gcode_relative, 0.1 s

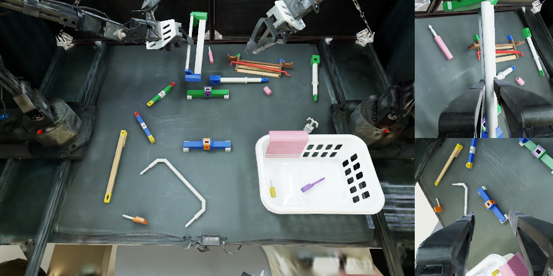R 65 -97 274, -5 71 -70, 63 -53 -57, 35. L 236 70 156, 47 -73 -50, -39 -68 63, 6. Camera -399 -5 674, 50 2 -87, 1 -100 -2

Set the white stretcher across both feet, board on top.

T1 G91 G1 X1.8 Y0.8 Z-1.0 A-1.0 B1.3 C-1.0 S35.2
T2 G91 G1 X-7.4 Y-7.3 Z3.3 A-2.0 B-0.4 C-0.7 S0.0
